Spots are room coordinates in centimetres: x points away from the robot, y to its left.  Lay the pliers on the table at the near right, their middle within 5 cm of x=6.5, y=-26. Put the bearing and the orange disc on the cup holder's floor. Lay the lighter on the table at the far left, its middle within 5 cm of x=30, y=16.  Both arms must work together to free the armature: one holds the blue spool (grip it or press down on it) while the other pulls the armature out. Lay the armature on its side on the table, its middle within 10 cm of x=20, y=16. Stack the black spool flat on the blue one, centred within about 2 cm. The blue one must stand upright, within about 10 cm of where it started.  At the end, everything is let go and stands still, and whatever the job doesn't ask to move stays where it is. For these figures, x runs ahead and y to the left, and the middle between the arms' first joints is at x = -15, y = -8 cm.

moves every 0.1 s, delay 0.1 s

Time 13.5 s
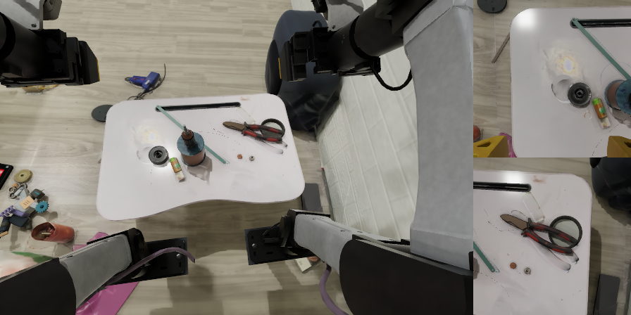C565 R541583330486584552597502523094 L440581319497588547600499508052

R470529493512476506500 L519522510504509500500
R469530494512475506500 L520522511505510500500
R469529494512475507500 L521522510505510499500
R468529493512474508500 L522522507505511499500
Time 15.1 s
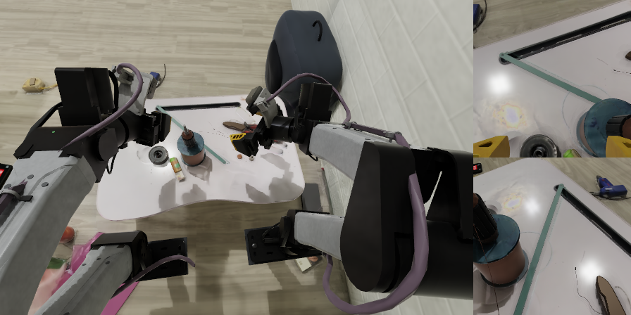C565 R510630329417543536542503591094 L462618324520568570596499473052

R469527485505475517500 L523522485512512495500
R471522487506476517500 L522521485511512495500
R475517489505478516500 L521518486509511495500
R480509495507482514500 L518513488507510496500
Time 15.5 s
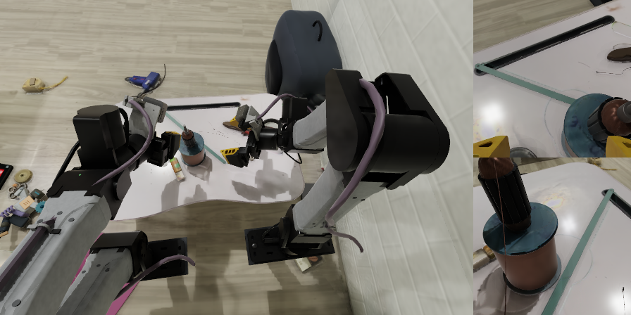C565 R502643325406531516520510598094 L467626320529557577594499465052

R483503500509485513500 L516509491506508496500
R486501499508487512500 L513505494506507497500
R488501499507489510500 L512505494505506497500
R489500499507491509500 L510503495504506498500
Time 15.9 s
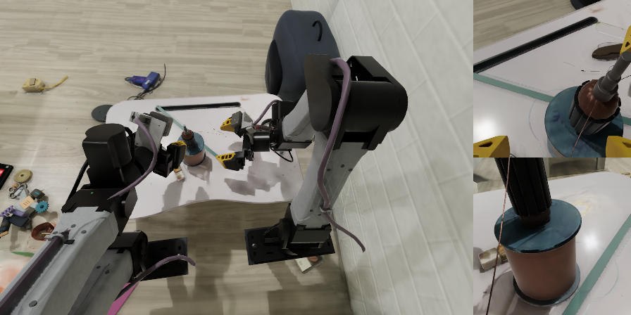C565 R498647324403523506507507599094 L470630317534552578592499460052

R490499499506492508500 L510502496504505498500
R493497499504494507500 L508499498503505498500
R494497500504494507500 L508501497502504498500
R493499500504494507500 L508501497503504498500
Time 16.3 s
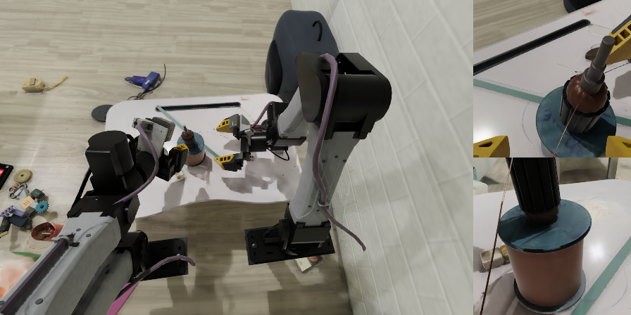C565 R496648324402519501502505600094 L471631317537549579591499458052

R492501500505494507500 L507502496503504498500
R493499500504494507500 L507502496502504499500
R495497499503496506500 L506501498501504499500
R496495502506497505500 L506499499501503499500
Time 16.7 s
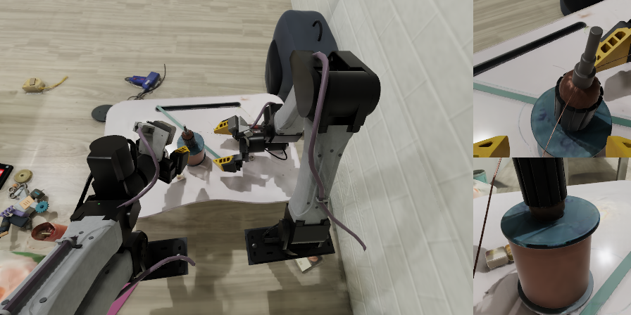C565 R495650324401517497498506600094 L472632316538547579590500457052

R496494501504498505500 L505499499501503499500
R496494500502498504500 L505498499
R497494500501498504500 L505498500
R498496500501499503500 L504498500
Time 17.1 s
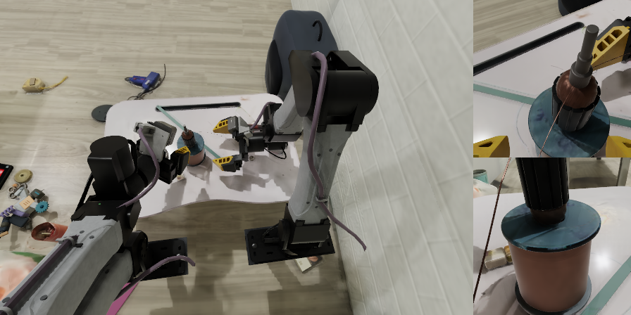C565 R494649324401515496496502600094 L472632316539546579590499456052

R499497501 L503499499
hold
R499500498
R500501498
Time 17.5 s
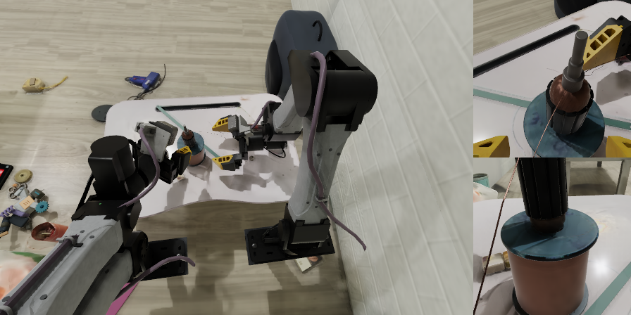C565 R494648324401513496496499600094 L473631316541546579589499454052

R500501498
R500501498
R500502498
R500501498
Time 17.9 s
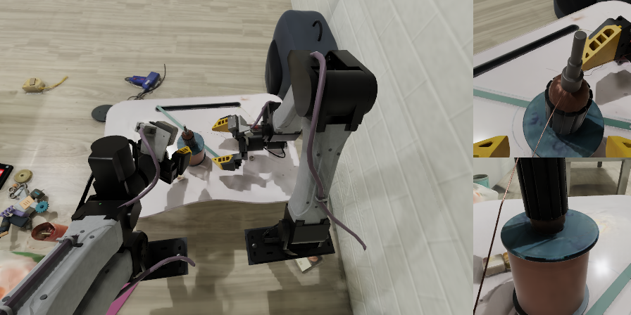C565 R494649324401513496496501600094 L473632316541546579589499454052

hold
hold
hold
hold
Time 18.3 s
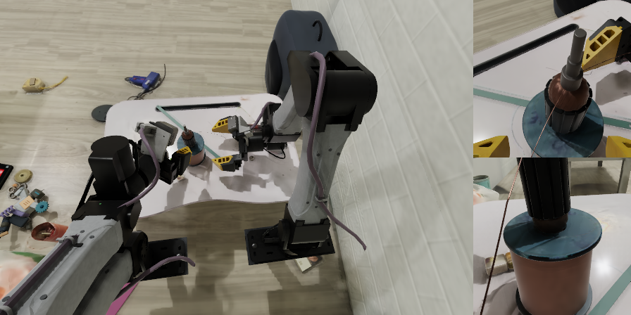C565 R494649324401513496496502600094 L473632316541546579589499454052

R493504499 L504503505
R486508498 L509506510
R479510493491500499500 L510510515
R479512491482501498500 L506512516498496500500
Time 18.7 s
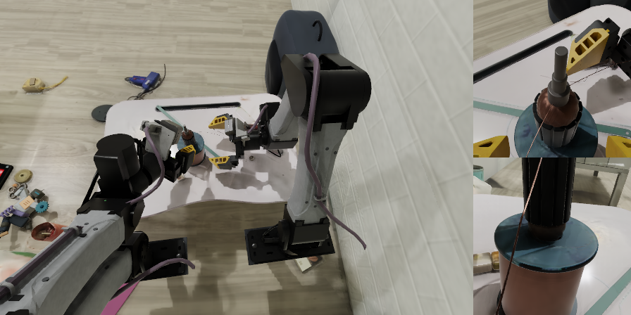C565 R490649324401511496494484598094 L477633318544545578587500451052

R482512494479502497500 L503509516498495500500
R486510498481504496500 L501505516499495500500
R489508501486504496500 L500500517501495500500
R490507503489504497500 L499496518502496500500
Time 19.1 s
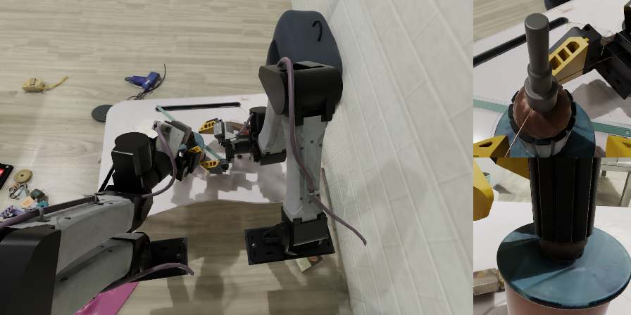C565 R484651322401511493493495600094 L479639319543549576587498451052

R491507504492504497500 L499493519503496500500
R493507504493504497500 L499491519504496499500
R493505504496503498500 L500491519504497499500
R493504505498503498500 L500492519504497499500
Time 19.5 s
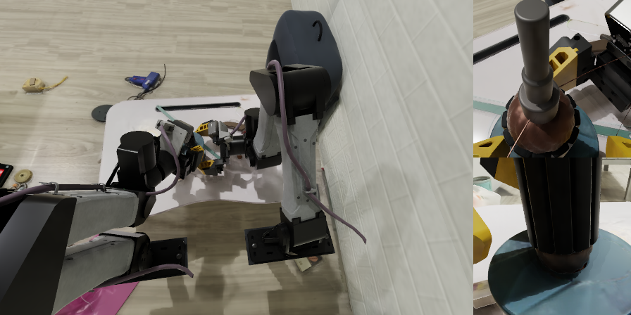C565 R481651321401511493493499600094 L480640321543549576588498452052

R493505505498503498500 L501492519504497500500
R495504506499503498500 L500491517504497500500
R498504507499503498500 L498490515503497500500
R499503508500503499500 L498489514504497499500
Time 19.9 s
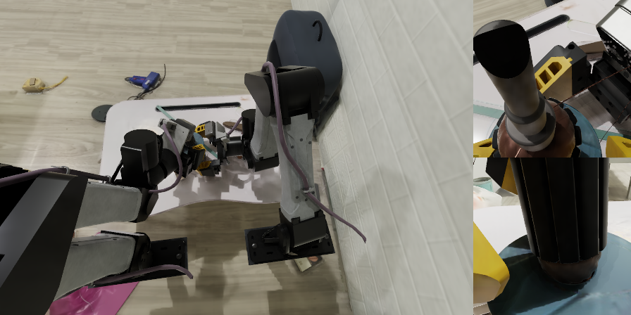C565 R479652321401511493493502600094 L481641322543549576587498451052

R499503508500503499500 L498488514504497499500
R499503508500503499500 L498489513504497499500
R499502508500503498500 L497490513503497500500
R499502507501503499500 L498492510503497500500
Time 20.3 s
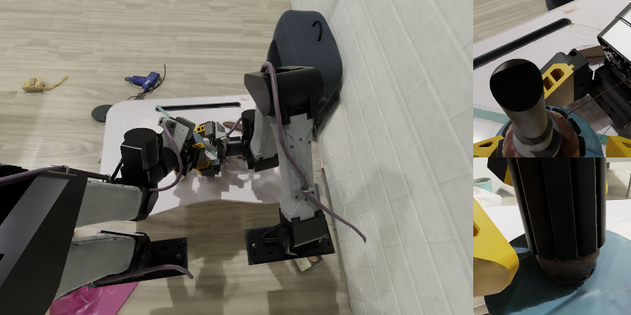C565 R479652321401512494494503600094 L481639324543548577588498452052

R499501506 L498495507
R499500504 L499498503
R500501502
hold
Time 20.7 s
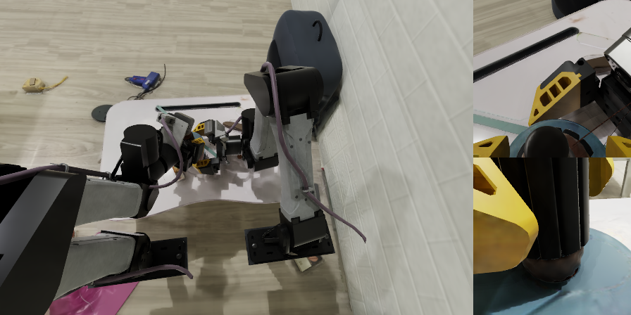C565 R479652323401512496496501600094 L480638326541547578589499454052

hold
hold
hold
hold
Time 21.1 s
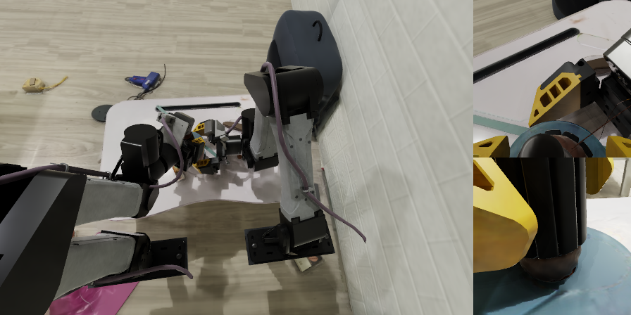C565 R479653323401512496496502600094 L480638326541547578589499454052

hold
hold
hold
hold
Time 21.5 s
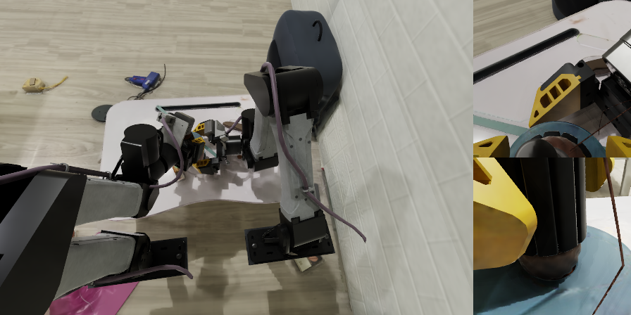C565 R479653323401513496496502600094 L480638326541547578589499454052

hold
hold
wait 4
R500499499500499500460 L500500500500500500460
R500499499500500500460 L499500500500500500460
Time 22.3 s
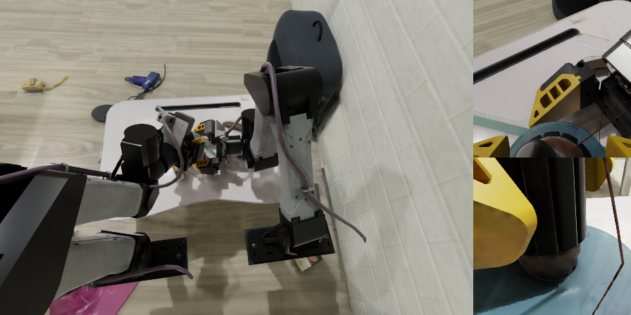C565 R479653323401513496496502600073 L480638326541547579589499454032

R500499499501500500460 L499500499500500500468
R500499500501500500460 L499500499500500500469
R500499500501500500460 L499500499500500500469
R500499500501500500460 L499500500500500500469
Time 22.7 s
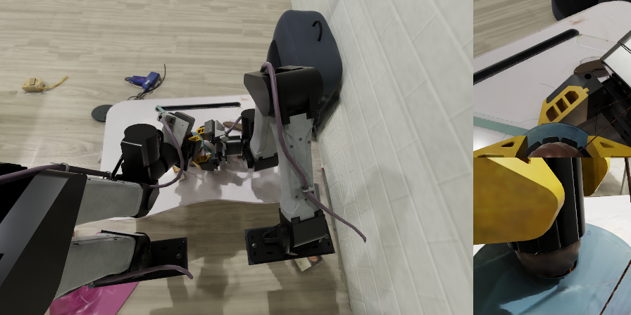C565 R479653323401513496496503600069 L480638326541547578589499454031

L499501500
L499501499
L499493499
L500485499
L500474499
L501465502
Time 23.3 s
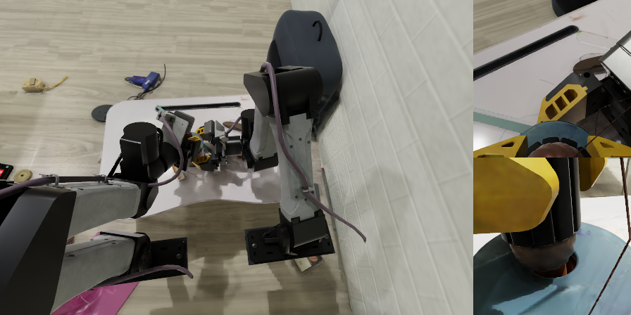C565 R479653322401513495495503600069 L480636324540550577589498455031

R501499502 L502461505505501499490
R501499503 L503461506506501499490
R500499503 L503466507506501499490
R500499503 L503467509507501499490
